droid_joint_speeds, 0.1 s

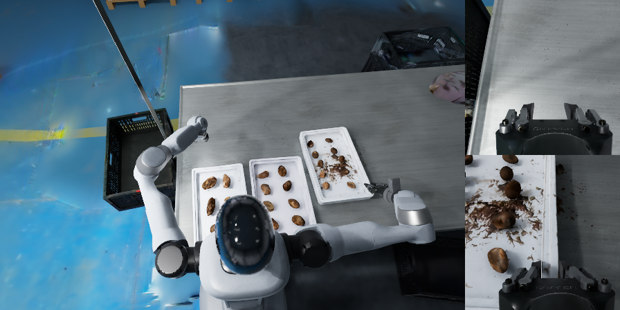R joints -113 -8 16 60 97 8 -33, 372 -748 47, 64 2 -77, 6 -100 3, 27. L joints 154 70 -86 -54 -153 37 -39, 716 159 106, 34 3 -94, 4 -100 -2, 48. Camera -146 28 1374, 51 -3 -86, -9 -100 -2

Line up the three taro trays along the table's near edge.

[0.27, -0.39, -1.11, 0.32, 0.69, 0.55, 0.04, 0.84, 0.00, 0.00, 0.00, 0.00, 0.00, 0.00, 0.00, 0.52]
